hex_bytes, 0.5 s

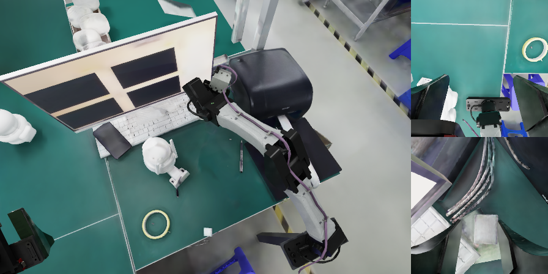R 34 749 473, 22 60 77, 93 12 -35, 47. L -360 503 -33, -18 89 42, 92 0 39, 87. Camera 806, 1 92 39, 100 -1 0

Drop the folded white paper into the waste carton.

71B84A89A7AF7C77A074C800800800800800800000
